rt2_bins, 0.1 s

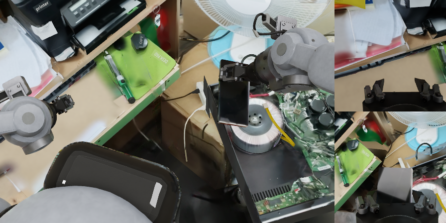R 539 -55 183, 28 33 -90, 28 -93 -25, 77. L 379 364 94, 50 22 -84, 67 -72 21, 69. Camera -9 -58 1042, 44 14 -89, 30 -95 0

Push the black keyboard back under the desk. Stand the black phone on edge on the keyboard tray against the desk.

0 131 135 131 140 128 121 71 130 119 135 126 122 115 93
